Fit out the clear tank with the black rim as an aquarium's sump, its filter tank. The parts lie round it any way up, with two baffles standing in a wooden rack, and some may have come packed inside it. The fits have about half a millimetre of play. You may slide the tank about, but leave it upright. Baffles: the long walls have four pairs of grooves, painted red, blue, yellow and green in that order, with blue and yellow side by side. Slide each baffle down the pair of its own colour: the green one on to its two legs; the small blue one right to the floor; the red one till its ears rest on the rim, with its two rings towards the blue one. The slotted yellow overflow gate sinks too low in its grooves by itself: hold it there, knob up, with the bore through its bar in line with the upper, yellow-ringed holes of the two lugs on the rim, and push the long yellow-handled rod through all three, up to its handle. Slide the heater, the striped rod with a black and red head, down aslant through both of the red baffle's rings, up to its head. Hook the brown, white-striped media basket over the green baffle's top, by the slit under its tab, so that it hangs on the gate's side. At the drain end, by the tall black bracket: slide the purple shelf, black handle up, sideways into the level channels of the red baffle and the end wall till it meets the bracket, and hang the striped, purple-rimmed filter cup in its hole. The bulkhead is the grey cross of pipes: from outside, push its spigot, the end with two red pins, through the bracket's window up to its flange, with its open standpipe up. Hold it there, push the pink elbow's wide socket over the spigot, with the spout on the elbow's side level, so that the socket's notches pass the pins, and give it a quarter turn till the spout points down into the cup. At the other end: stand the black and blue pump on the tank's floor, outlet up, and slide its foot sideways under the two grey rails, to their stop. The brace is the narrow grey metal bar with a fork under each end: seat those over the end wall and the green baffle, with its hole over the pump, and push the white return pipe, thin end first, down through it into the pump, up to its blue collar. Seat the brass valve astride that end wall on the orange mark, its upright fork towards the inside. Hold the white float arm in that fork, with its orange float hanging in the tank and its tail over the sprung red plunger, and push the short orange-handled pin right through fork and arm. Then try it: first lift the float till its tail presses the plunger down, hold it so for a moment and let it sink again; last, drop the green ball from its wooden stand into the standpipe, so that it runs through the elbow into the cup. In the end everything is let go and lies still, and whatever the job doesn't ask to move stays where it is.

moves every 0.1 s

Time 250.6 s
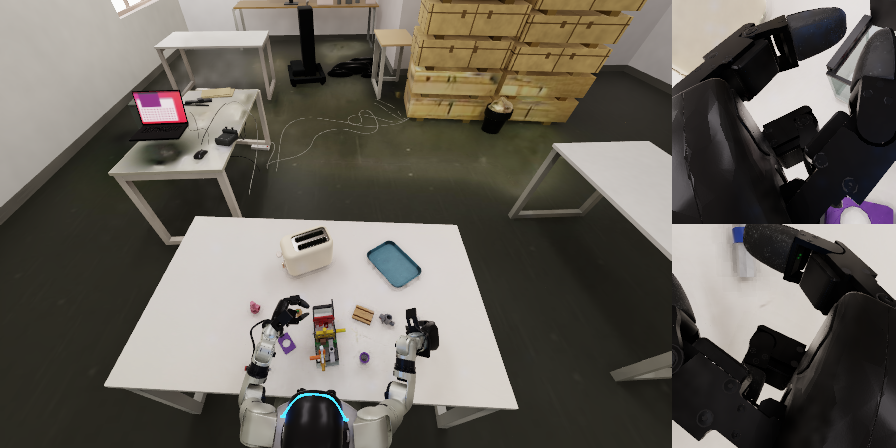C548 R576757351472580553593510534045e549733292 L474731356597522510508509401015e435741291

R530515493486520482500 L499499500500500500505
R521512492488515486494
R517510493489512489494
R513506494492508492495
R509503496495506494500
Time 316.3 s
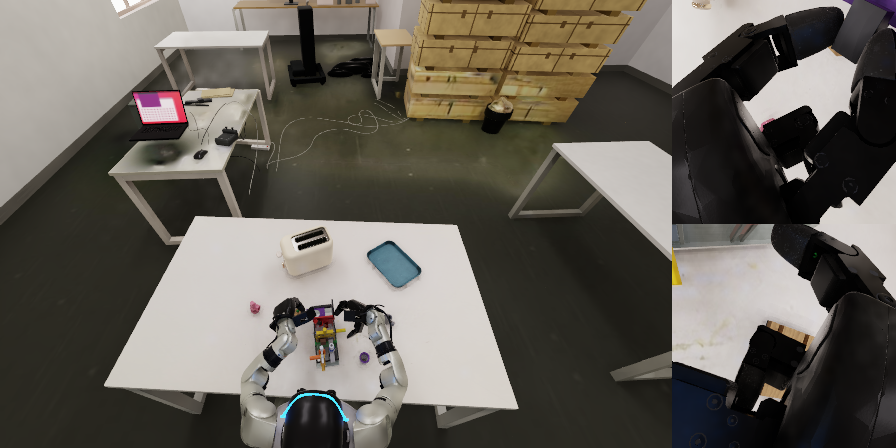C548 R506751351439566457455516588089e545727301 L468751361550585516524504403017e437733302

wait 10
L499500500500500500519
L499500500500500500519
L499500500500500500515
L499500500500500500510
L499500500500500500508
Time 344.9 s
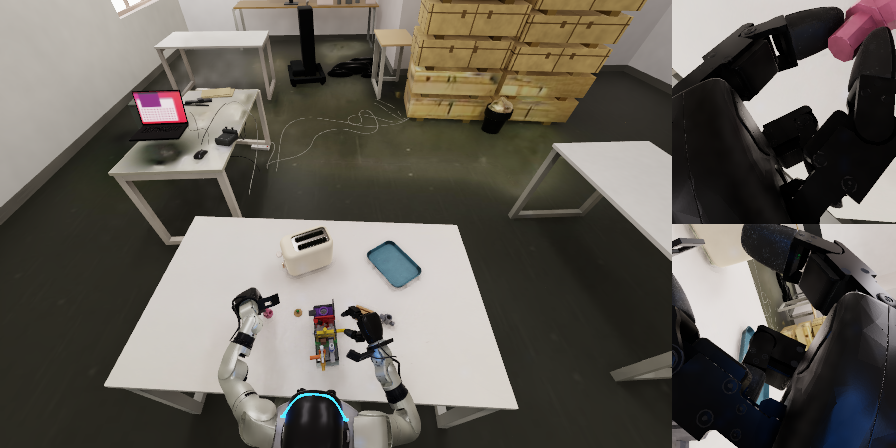C548 R509723340426555540481427566044e552738275 L431749365533594493528484405014e424719303

R510483466532490512500 L554471472501513464490
R505483466530490511500 L560467469502515460490
R501488468527492511500 L561466467501515458490
R495496472523493510500 L561463467501515457490
R492503475519493509500 L561463467501515458490
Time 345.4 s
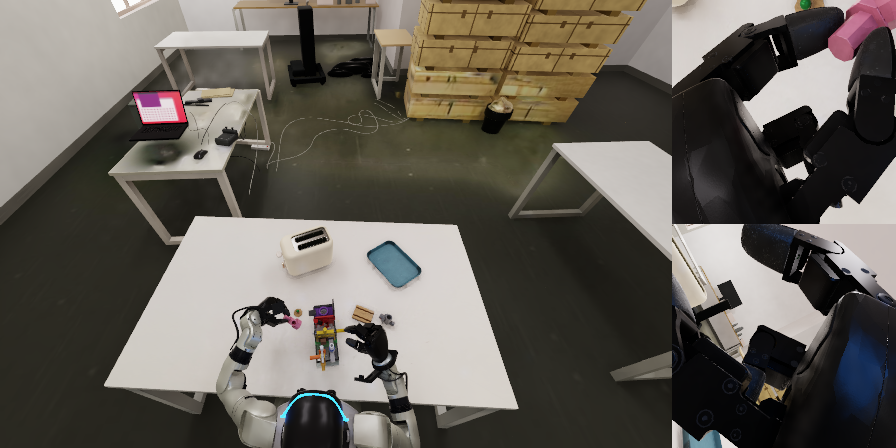C548 R510717328416524548488404526044e550741266 L458738350577560478492474404014e423727296

R491507480514494506505 L557465467501513459490
R491508484510495505505 L556468466501513460490
R492508487507496504505 L550470469501512463490
R493508488505497504505 L546473471501512467490
R495506491502498503505 L536479476500509473490
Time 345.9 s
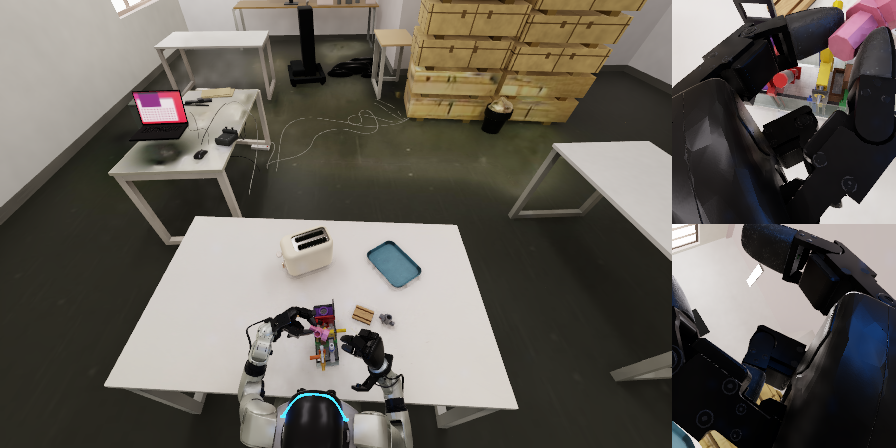C548 R507718324413511547491401508044e546743266 L482725336591510460461487409014e435739294

R497504494499498503500 L530484480500508478490
R499503496498498502500 L521489485500505484490
R499503497497499503500 L516492488500504488490
R499502497498499503500 L508496492500503493490
R499502497498499502500 L504498495500502497490
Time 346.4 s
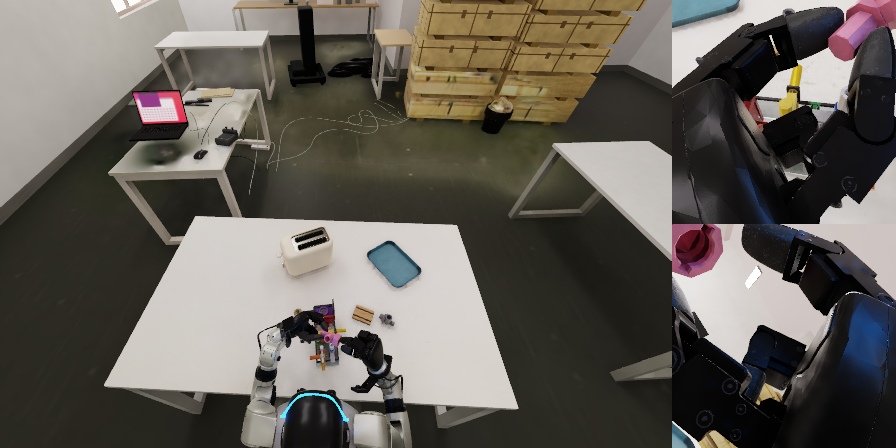C548 R507719323412511547492401508045e546744265 L490721332588492454454495412014e443744292

R499502498 L501500496
R500501498 L500501497
L500501497
L500501497
L500500498
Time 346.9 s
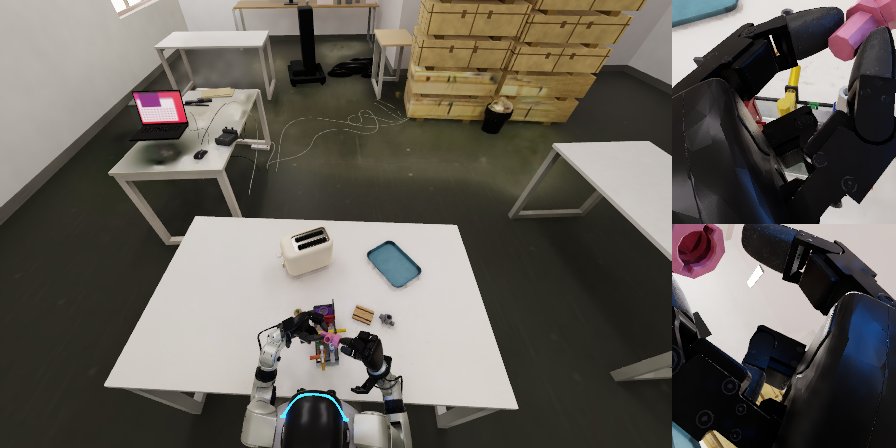C548 R507719322412510546493401509045e545744265 L491721331588492454453495412014e443744292

hold
hold
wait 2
R495501502500500501500
R492501504
R490502505501500502500
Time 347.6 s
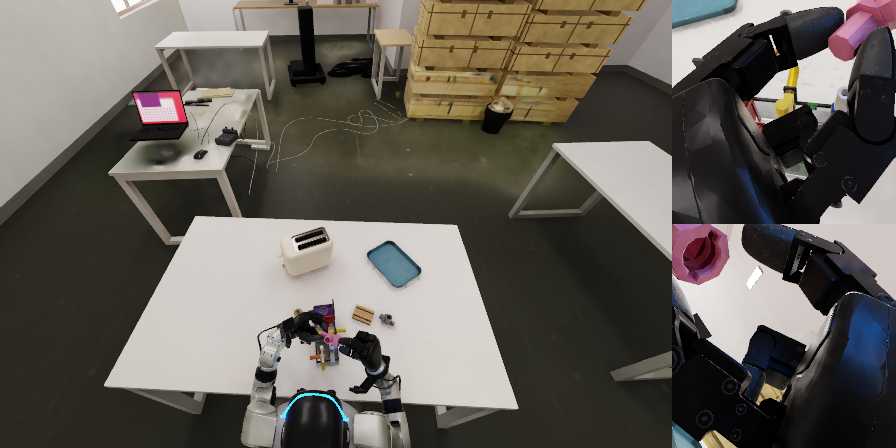C548 R505719323411508545495400508045e544744265 L491721331588492453453495412014e443744292

R492503506
R492504506
R492503505
R492502505
R493501505
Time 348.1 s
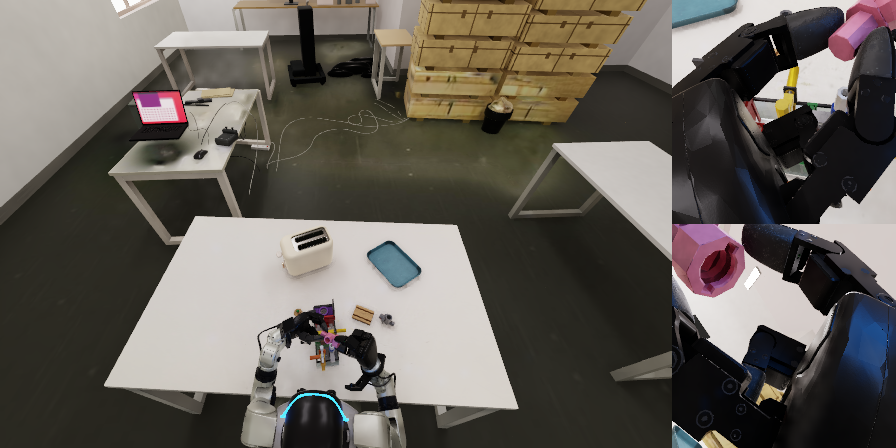C548 R502720324411507545496400508045e542745267 L491721331588492453453495412014e443744292

R496502504
R498502502
R498501502499501500460
R498501501500501500460
R499501501500501500464
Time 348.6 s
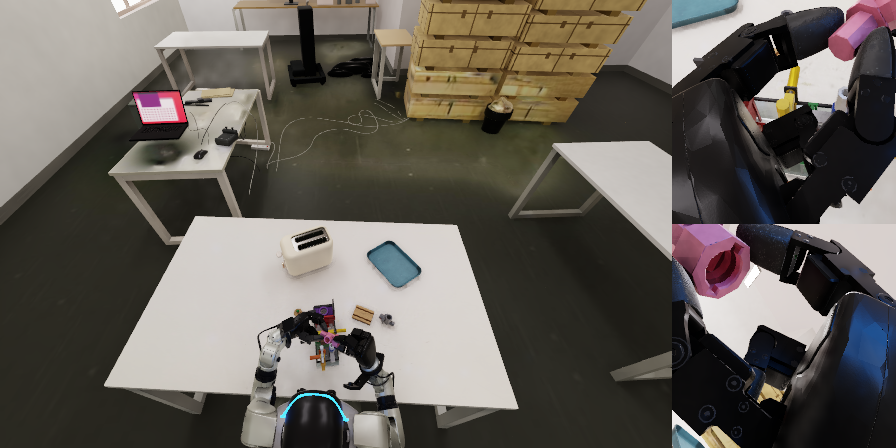C548 R502720325412507546496400508034e541746268 L490721331588491454453495412014e443744292

R499501500500500500469
R499501500500500500469
R499501500500500499469
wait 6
L500500499500500500522
L500500499500500500522
L500500499500500500516
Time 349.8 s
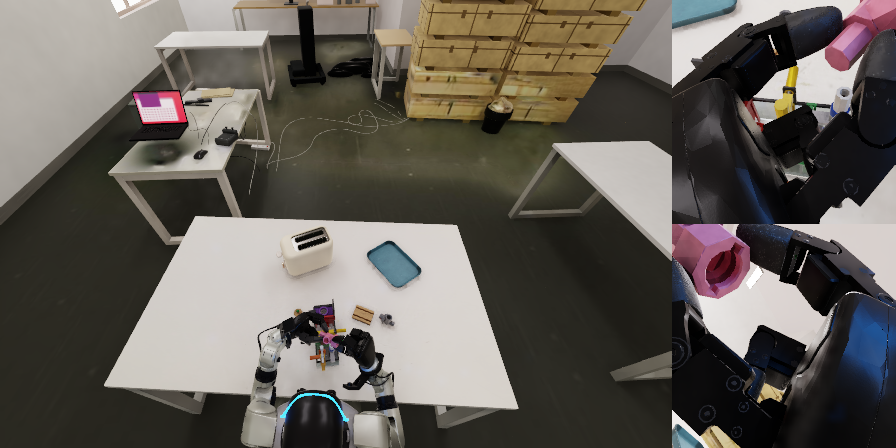C548 R501721325412509546494401509034e541746268 L491721331588492453453495412020e443744291

R502497500 L499500501500500499511
R502497500 L499500501500500499508
R502498500 L499500501500499500507
L499500501500499500506
L499500501500499500506
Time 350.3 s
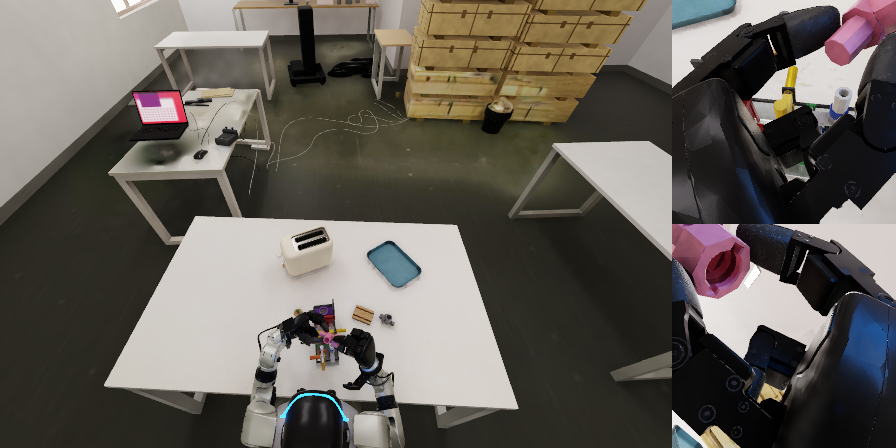C548 R501720325412508546495400508034e541746268 L491721331588491453453495412025e443744292

L500500501500500500505
L500500500500500500505
L500500500500500500505
L500500500500500500505
L500500500500500500505
L500500500500500500505
L496492502500500500505
L492484504500500500505
L489481503510495503505
L487484502520489506505
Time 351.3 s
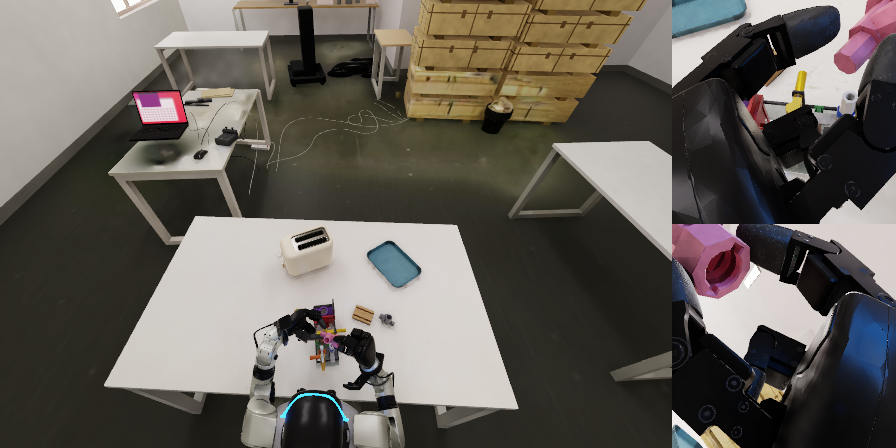C548 R502720325412508546495400508034e542746268 L488716332589495455455500411025e442743293

R499499503495498501490 L488490500530483510505
R498499505491495502490 L489494501535480512505
R495498510483492504490 L491496499538479513505
R493497512479489505490 L492496499539479513505
R492496517471486506490 L492496499539479513505
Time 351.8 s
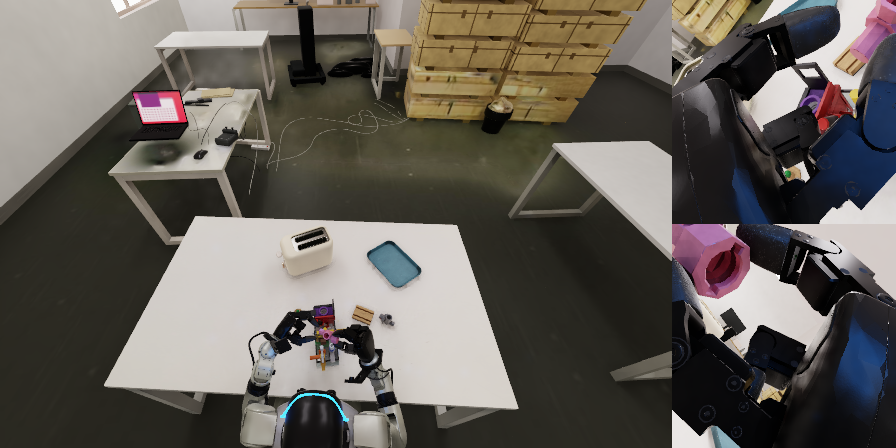C548 R501720329407513536498404529034e543745271 L483715331596525489479541411025e437745284

R491495518467483507490 L491496499539480514505
R490495520463482508490 L491496499539480514506
R490496521461481508490 L492495498539480514506
R490495519461481508490 L493496498538479514505
R490495518462481507490 L493497498538479514505
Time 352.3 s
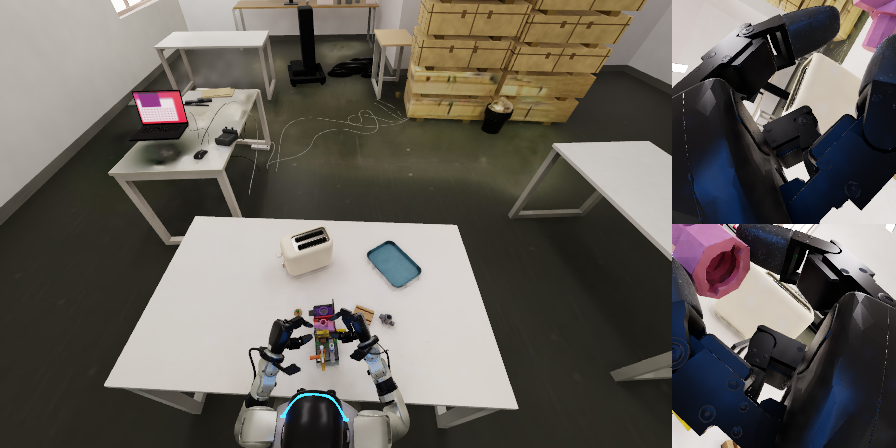C548 R497719338401511503495433574034e546741280 L479713331586535536492581442026e435747273

R490496516462481507490 L493499498537480514505
R490497515462481507490 L493500498536481515505
R492498511463482507490 L494501498531483513505
R493497507464483507490 L495501498526486511505
R494497499469486506490 L497502498519489508505
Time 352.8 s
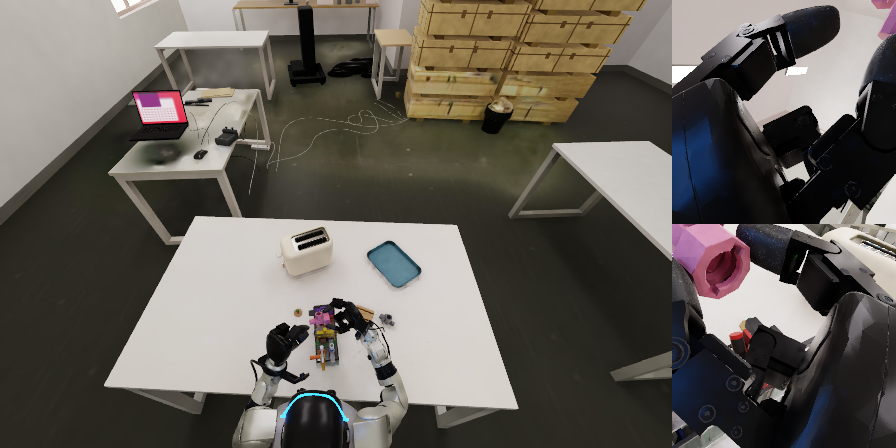C548 R493718342403493475477480595034e546737290 L476713330568521571487598484026e435747266

R495495493475488505490 L497502499514492506505e508503494
R497495491482491503490 L499502499507495504505
R497493492488493502490 L499502500503497503505
R498493496495496502490 L499503500500498502505
R499493498 L499503500500499501505
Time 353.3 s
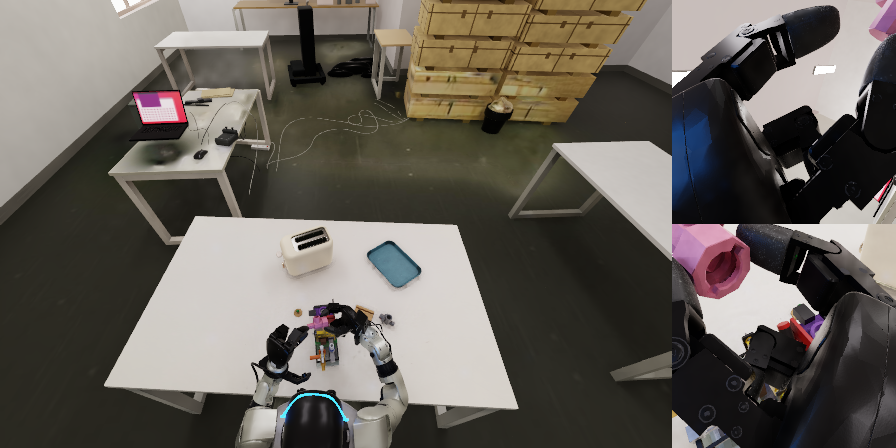C548 R491719339407481468467503594034e546736292 L476713330563516576484598492026e437748265

R500493500 L499502500500499500505
R500493500 L499502500499499501505
R500494500 L500502500499499501505
R500494500 L500501500500500500505
R500495500 L500500500500500500505
